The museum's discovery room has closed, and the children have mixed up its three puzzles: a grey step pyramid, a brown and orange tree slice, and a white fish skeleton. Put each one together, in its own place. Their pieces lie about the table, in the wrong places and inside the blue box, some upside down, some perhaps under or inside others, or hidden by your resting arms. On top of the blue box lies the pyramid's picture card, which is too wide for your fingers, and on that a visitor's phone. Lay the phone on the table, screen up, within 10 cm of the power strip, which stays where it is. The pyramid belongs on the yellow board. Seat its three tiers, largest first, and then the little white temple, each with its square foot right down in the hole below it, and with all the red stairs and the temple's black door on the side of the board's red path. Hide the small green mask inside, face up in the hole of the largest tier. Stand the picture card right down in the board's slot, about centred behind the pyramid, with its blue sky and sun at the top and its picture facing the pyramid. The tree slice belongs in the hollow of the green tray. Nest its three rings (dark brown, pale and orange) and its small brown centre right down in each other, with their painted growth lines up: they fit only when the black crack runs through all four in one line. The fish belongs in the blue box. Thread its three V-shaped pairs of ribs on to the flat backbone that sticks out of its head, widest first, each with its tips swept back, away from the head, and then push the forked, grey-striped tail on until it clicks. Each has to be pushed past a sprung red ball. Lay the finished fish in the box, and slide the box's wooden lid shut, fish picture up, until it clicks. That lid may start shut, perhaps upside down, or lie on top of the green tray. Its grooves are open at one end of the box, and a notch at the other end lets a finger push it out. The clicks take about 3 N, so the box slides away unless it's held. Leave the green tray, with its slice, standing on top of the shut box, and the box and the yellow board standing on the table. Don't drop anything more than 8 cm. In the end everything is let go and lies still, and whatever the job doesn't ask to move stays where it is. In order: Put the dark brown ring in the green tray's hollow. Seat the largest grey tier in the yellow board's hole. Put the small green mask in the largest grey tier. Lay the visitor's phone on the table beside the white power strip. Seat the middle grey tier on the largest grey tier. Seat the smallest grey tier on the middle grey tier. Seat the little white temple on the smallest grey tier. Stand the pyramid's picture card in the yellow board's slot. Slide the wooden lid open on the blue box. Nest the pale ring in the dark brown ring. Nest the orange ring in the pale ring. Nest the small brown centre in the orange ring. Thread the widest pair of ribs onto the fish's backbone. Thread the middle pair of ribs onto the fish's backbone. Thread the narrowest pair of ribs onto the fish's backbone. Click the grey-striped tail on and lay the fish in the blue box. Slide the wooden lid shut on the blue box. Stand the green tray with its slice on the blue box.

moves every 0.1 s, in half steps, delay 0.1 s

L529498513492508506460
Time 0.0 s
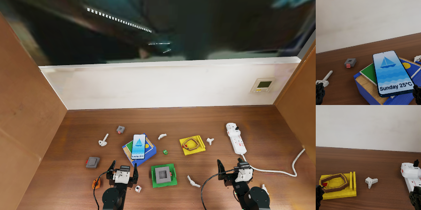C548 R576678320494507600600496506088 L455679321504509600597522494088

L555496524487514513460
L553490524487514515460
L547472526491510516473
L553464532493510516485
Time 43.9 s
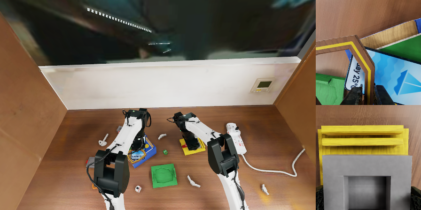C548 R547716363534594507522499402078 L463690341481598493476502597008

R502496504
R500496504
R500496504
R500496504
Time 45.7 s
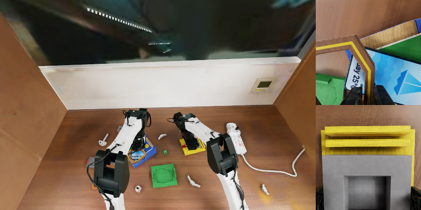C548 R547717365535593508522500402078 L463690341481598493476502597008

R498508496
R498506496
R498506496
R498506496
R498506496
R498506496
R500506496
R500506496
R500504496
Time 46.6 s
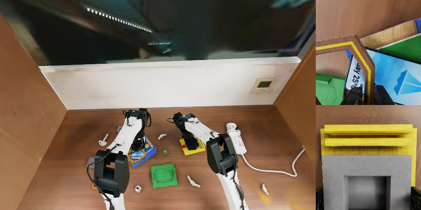C548 R547717365534594508522500403078 L463690341481598493476502597008

R500504494
R500504496
R502502496
R502502496
R502502496
hold
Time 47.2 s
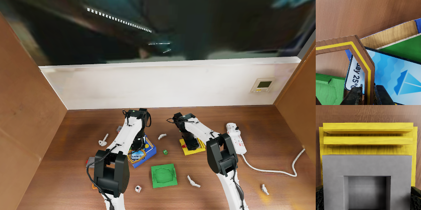C548 R546718364534594507522499403078 L463690341481598493476502597008

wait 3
R500498502
hold
R500500502
R500502502
R500506500
R502508500
R502506498
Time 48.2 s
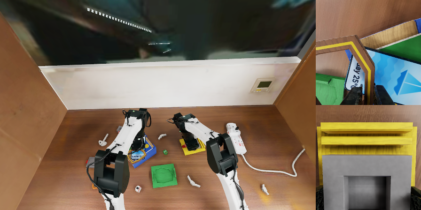C548 R546718364534594507522499403078 L463690341481598493476502597008

hold
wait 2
R500504500498500498490
R500504500
R498506502
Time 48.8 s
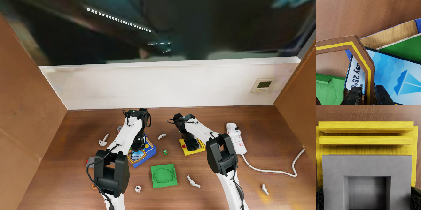C548 R547719364534594507522499403078 L463690341481598493476502597008

R498506504502498498490
R498502504
hold
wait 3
R500502502500500498514
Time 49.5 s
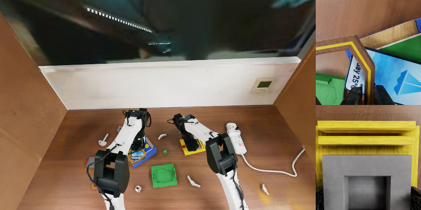C548 R547720364534594506523499403078 L463690341481598493476502597008

R500502502500500498511
R500502502500500498508
hold
hold
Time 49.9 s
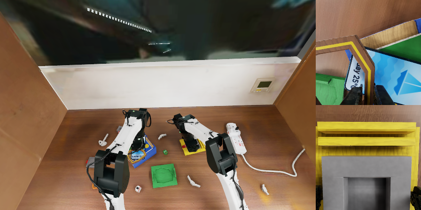C548 R547720364535593506523498403087 L463690341481598493476502597008

hold
R498498502
R498496504
R498496504
R498496504
R498496504
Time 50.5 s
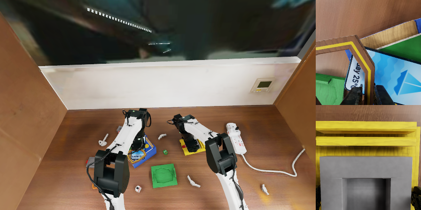C548 R547720364535593506523498403087 L463690341481598493476502597008

R498496502
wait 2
R496468506506500504500 L506508492496504500493
R495440512510500506500 L509514482492510500493
R493438512512500505500 L509516482492510500493
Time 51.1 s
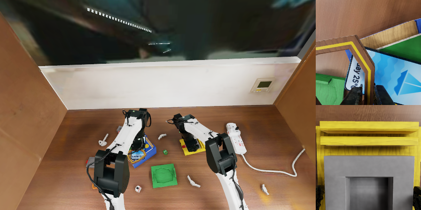C548 R547720365535593507523499403087 L463691341480598493476503597008

R492434508510500506500 L537508482496520500493
R494428504510500506500 L567500481502532500493
R494424504510500506500 L581496478504538498493
R490424502510500508500 L583500472504538498493
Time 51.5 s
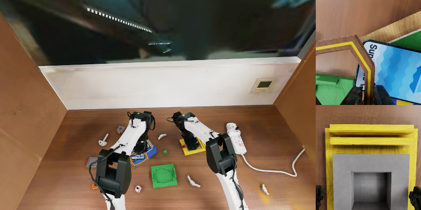C548 R546716365535593507523499403087 L469693338479597491485506599008

R488424499508500510500 L577504468506536498493
R484424497509500512500 L579508466506536498493
R498434500511502520500 L572518465502536500493
R512444501513504527500 L565528467500534502493
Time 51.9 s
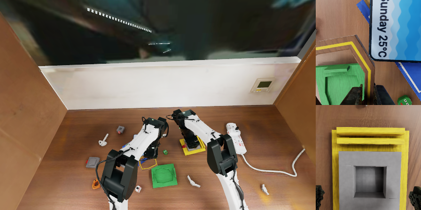C548 R545710365534594508523500403087 L481697333478597495503506600008

R526454497512506534500 L561538467498534502493
R534466490505504528500 L547534474498528502493
R538470488503502528500 L545542474498522504493
R531472487505500532500 L547554472498518504493
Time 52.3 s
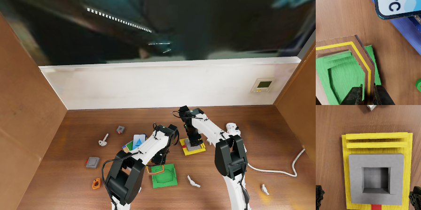C548 R548706366524596514520509402087 L490702330478598499517505598008

R531466487508500536500 L553564468498516504493
R523464487505498528500 L535546472498510506493
R519466485505498526500 L521544479498504504493
R515474485505496526500 L515544485
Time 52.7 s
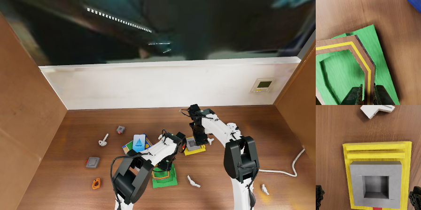C548 R553704367511598517517515403087 L498711326477597500526506597008

R517476485505498526500 L513548485
R519472487505498524500 L511544481
R511472487505498520500 L511532483
R507482486503498514500 L510514490502500502493
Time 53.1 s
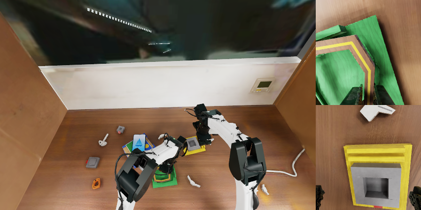C548 R556704367502598519515518403087 L499718325477597500525506597008

R505492486500498510500 L510502496504500500493
R505498486498498508500 L510494500504500498493
R507500488498498508500 L510490502504500496493
R509504488498498506500 L512488503506500496493
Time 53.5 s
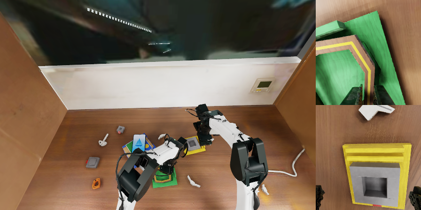C548 R556704366500598518516518403087 L500719325477597501524505597008

R511510485496500506500 L512484507506500494493
R509508486496500506500 L512482507506500494493
R507506488496500506500 L512482505506500494493
R507504488496500506500 L514484505506500494493
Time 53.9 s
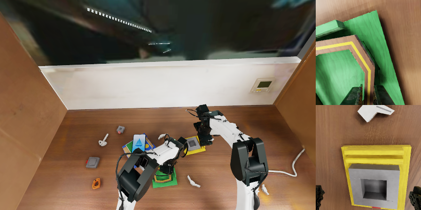C548 R557705366500598518516518403087 L500719325477597501524504597008

R507504488496500506500 L514482505506500494493
R507504488496500506500 L514482505506500494493
R505504488496500506500 L514482505506500494493
R504502490 L512484505506500494493
R500496494 L510484506506500496493
R500492496 L508486504
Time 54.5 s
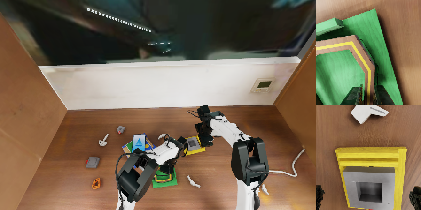C548 R558706365498599516515516402087 L501719326479598502523503597008

R500490500 L506492502
R500490502 L506496502
R500488502 L506496504
R500490502 L504496504
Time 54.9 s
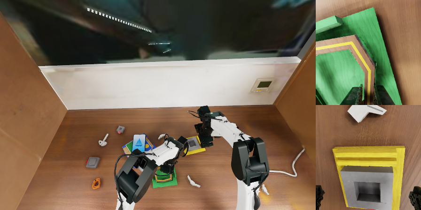C548 R557707364497599515515516402087 L501718326480598503523502597008

R500492502 L502498504
hold
hold
hold
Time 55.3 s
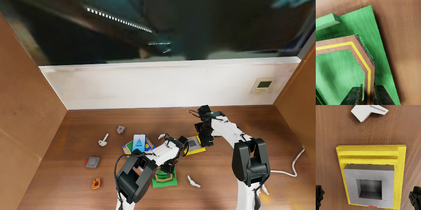C548 R557705364497599516515517403087 L502717326480598504523501597008

L500506500
L502510500
L500514500
L498516498
L496516496
L494516494
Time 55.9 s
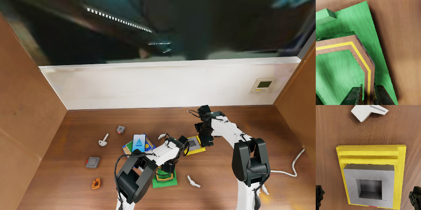C548 R557705364497599516515517403087 L503717327481598505524499597008

L494516492
L494514494
L494514494
L494514494
L494514494
L494514494
L494512494
L494510494
L496506496
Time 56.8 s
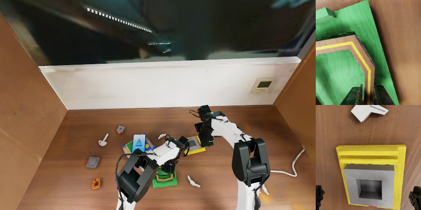C548 R557705364497599516515517403087 L503718327481598504524500597008

L496504496
L496504496
L496504496
L496504496
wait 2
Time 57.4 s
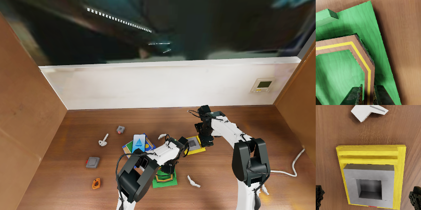C548 R557705364497599516515517403087 L502719326480598504524501597008

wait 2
L500500502
hold
L500502502
L500504500
L500506500498500500493
L498508498
L498506498
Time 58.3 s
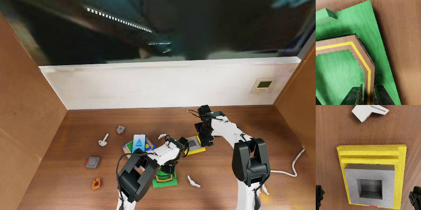C548 R557705365496599517515517403087 L502720326480598504524501597008

hold
hold
hold
L498502500
L498504500
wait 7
L500502500498500500514
L500502500498500500513
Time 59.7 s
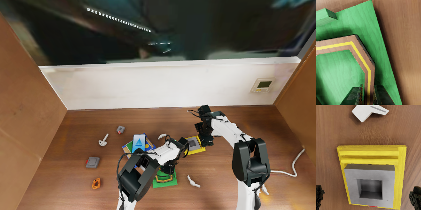C548 R557705365497599517515517403087 L502720326479598503524502597009

L500502500498500500510
L502504506
L502504506
L502504506
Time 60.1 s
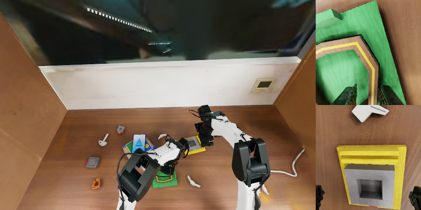C548 R557705365497599517515517403087 L502720325479598502524503597020

L502504506
L502504506
L502504504
L502502504
L502504504
L502504504
L502502504
L502502504
R482500495504484494465 L509480512506500496500
R461500490505468488465 L513458519510500492500
R451500486507454486483 L511442524510498492500
R445502480507446486500 L507424526510496494500
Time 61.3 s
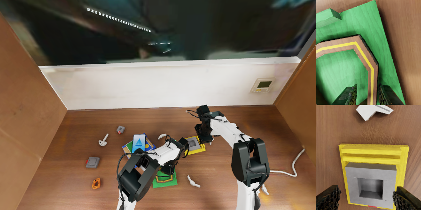C548 R555705365498598518522518404053 L502720326479598503524503597020

R453502476505446488500 L505410532510500496500
R459498476505446488500 L502406534512504497500
R461492478508450490500 L487396533514504497540
R463490480508454492500 L471388525514502497540
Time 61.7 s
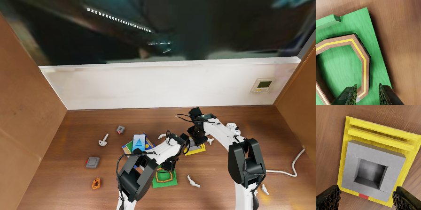C548 R547707364499598520547518414052 L502713328478597502524504597031

R467486479508458492500 L461378524516500495540
R469484481510462492500 L445394521514498497528
R469482481510462494500 L431416515510498500516
R469482481510464494500 L416436508506498504500
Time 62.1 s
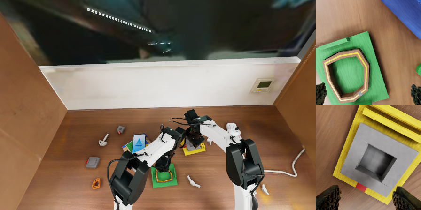C548 R543708362498598521562518423052 L496703329477597503523503597084

R477482483508470496500 L432450501506502504500
R477484481508470496500 L426456501506502504500
R473484481508468496500 L420460506508502504500
R469484479508464494500 L408460510508500502500
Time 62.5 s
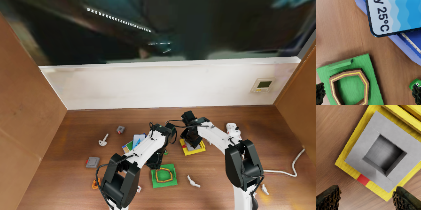C548 R539708361498597523574518435052 L484697331475597503520502598087

R465482480508462494500 L404460510508502504500
R467484479510462494500 L406464506508502504500
R469484481510462494500 L404468504506502506500
R479484483508472496500 L432472499506504506500
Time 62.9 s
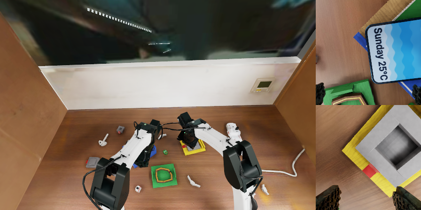C548 R534708360496597525584516448052 L470695333474597503517501599087

R479496481504472494500 L432474499506504506500
R477510479502470494500 L424476499506504506500
R471522475500464492500 L406474500506502506500
R477522475498472492500 L430474499504504506500
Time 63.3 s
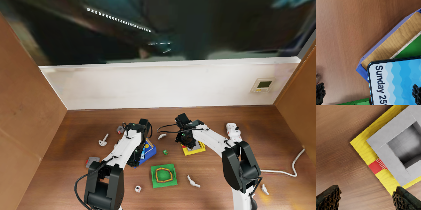C548 R531708360496596526590515460052 L458695334473596504516501599087

R479522475498470492500 L432476497504504508500
R477522477498468492500 L426480499504504508500
R473522477500464492500 L408480498504500508500
R477522477498472492500 L432476495504502506500
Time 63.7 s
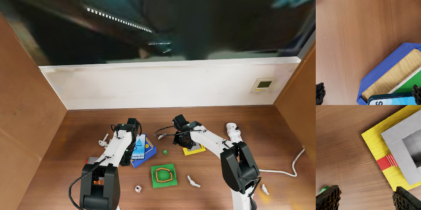C548 R527708359494596527595514472052 L447696335471596503514501599087

R475518483500472494500 L436484495502504506500
R469510487502470494500 L430494497500504506500
R462504494506466494500 L416504496496502506500
R464502496506472496500 L432502493494504506500
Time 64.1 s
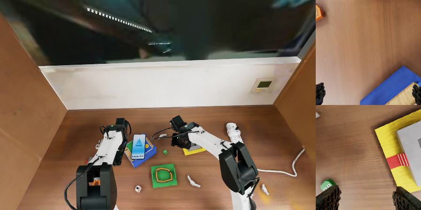C548 R524708358493596528598512483052 L437697336470595504513500599087

R462500496506470498500 L434500499496504508500
R462502494504468500500 L426496507500504508500
R456504490504464500500 L412492510502502508500
R459506490502470502500 L428488507500502508500
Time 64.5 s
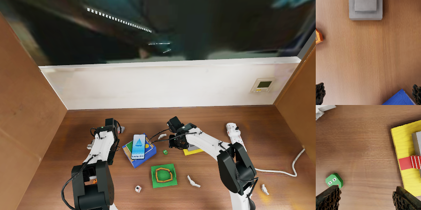C548 R520708357491595529600510498052 L424699338468595504511499599087

R457506488502468500500 L430492507500502508500
R457506488502466500500 L425494513502502508500
R451506486502462500500 L410498512502500508500
R459506488502470500500 L432490509502502508500
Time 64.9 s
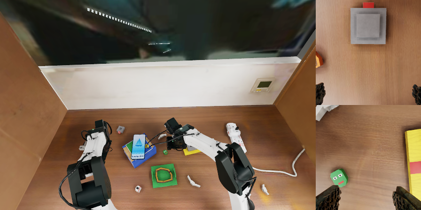C548 R516709356490595529599507511052 L413702338466594503509500600087

R459506490502470500500 L442504505500504506500
R459506488502468500500 L444518503500504506500
R455508488504464500500 L438540493496500504500
R459506488502468502500 L455536484492500500500
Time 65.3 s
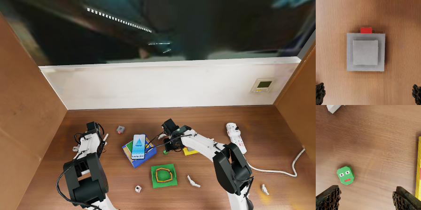C548 R513710355489595529597504524052 L402707340464593504509499600087

R453510486502462500500 L483534487494500496500
R447514484504456498500 L502528500500500496500
R451526478502452496500 L506516502
R463534472498456496500 L508508496
